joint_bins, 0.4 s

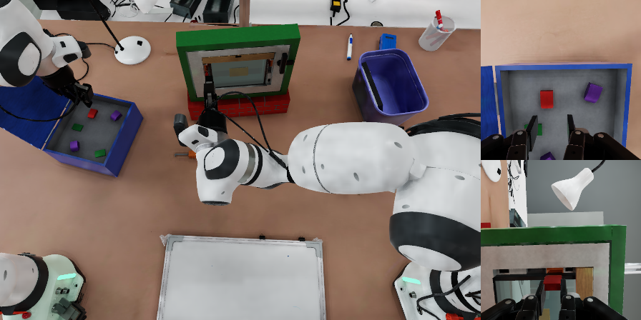R joints 63 44 2 -94 -114 109 52, 519 91 232, 99 10 1, -1 -1 100, 22. L joints -7 3 1 -136 -1 139 10, 498 481 155, -1 -4 -100, -24 -97 4, 38. Camera 0 2 927, 38 0 -93, 1 -100 1

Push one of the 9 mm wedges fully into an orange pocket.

128 128 128 129 128 128 128 0 128 134 128 127 128 135 128 108
